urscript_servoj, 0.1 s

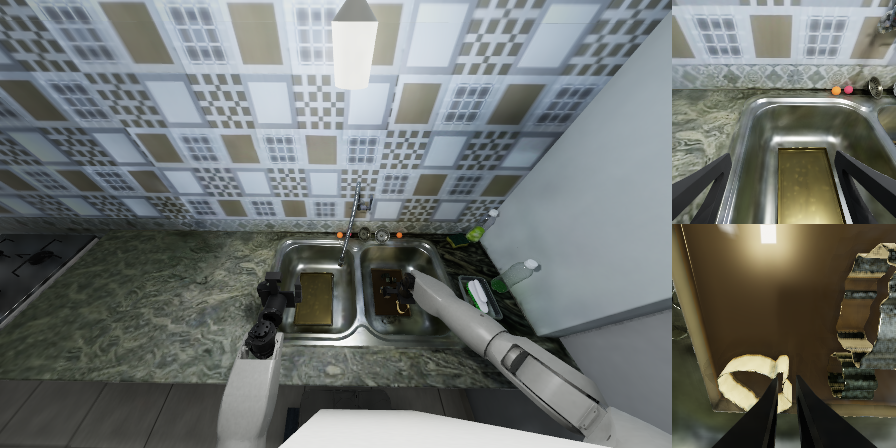R joints -22 -32 51 62 35 -20 59, 514 -264 -142, -1 0 -100, 100 0 -1, 15. L joints -30 3 2 -125 3 26 0, 454 237 193, 94 -1 -35, -1 -100 0, 89. Torso joints -100. Base. Camera 156 59 805, 67 0 -74, 1 -100 0
servoj([-0.3888, -0.5534, 0.8830, 1.0828, 0.6134, -0.3470, 1.0313]) # right
rq_move(212) # right
servoj([-0.5201, 0.0531, 0.0308, -2.1792, 0.0580, 0.4497, 0.0051]) # left
rq_move(2) # left
set_torso([-0.100])
set_base([0.000, 0.000, 0.0000])

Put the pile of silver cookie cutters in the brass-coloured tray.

servoj([-0.3875, -0.5727, 0.8834, 1.1511, 0.6142, -0.3660, 1.0696]) # right
rq_move(208) # right
